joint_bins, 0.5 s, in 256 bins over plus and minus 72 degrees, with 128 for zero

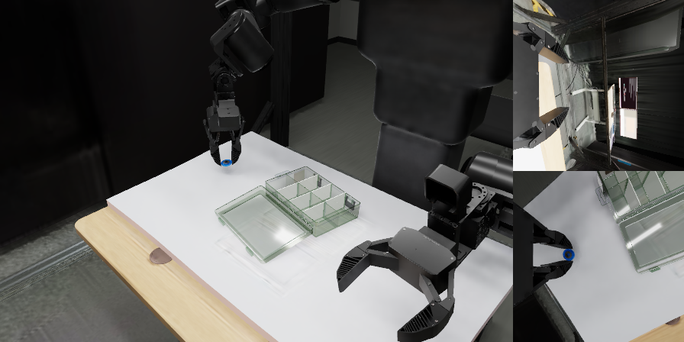R joints -19 -73 37 -135 -13 87 51, 300 -366 45, 0 -1 -100, 82 -57 0, 28. L joints -3 9 0 -119 7 41 -4, 585 220 169, 96 -14 -25, -15 -99 -2, 94. Camera 923 389 608, -59 -61 -52, -71 70 -1

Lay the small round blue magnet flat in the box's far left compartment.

39 138 198 138 13 131 38 45 128 128 128 128 128 128 128 255
